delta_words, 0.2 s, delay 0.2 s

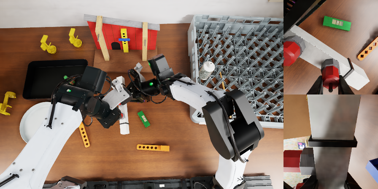R -71 686 256, -91 37 -20, 37 93 6, 24. L -86 650 174, 39 92 6, 65 -23 -73, 18. Camera 792, 0 93 36, 100 0 0

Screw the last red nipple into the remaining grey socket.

R down 2 away 1 tipright 1 close 12 L left 1 down 2 away 1 tipaway 5 cw 12 tipleft 1 close 14
